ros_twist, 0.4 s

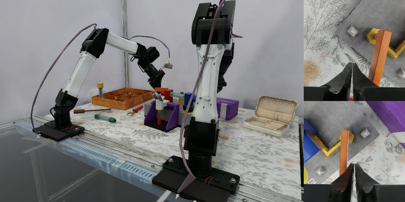R 416 -191 136, 50 47 -73, 68 -73 -1, 3. L 473 108 112, 31 -57 -76, -85 -53 5, 3. Camera -482 -471 350, 81 53 -26, 55 -84 -1

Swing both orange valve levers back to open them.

right_twist: {linear: {x: -0.029, y: 0.024, z: -0.002}, angular: {x: 0.00, y: 0.02, z: -0.67}}
right_gripper: {position: 0.003}
left_twist: {linear: {x: -0.025, y: -0.004, z: 0.001}, angular: {x: 0.00, y: -0.01, z: 0.37}}
left_gripper: {position: 0.001}
